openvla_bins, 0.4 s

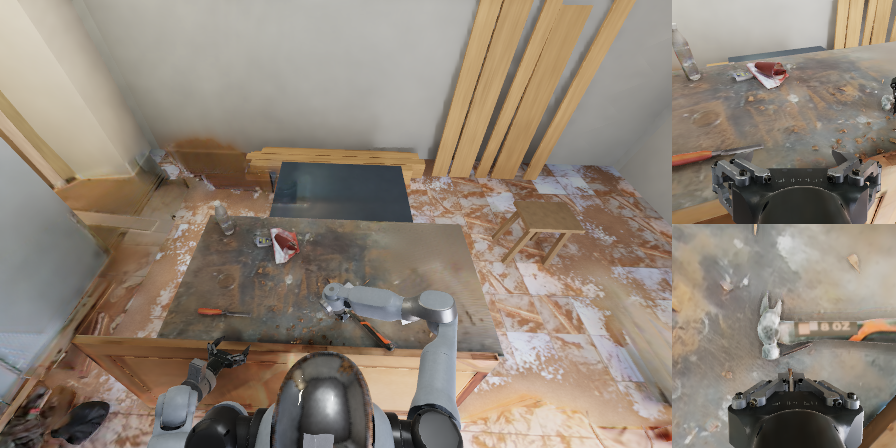R 23 420 1271, 10 55 83, 69 56 -46, 5. L -359 425 1046, 22 -23 95, 95 25 -16, 102. Camera 1251, 2 -66 -75

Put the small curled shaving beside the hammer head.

130 132 129 128 128 128 0 128 128 128 128 128 128 255
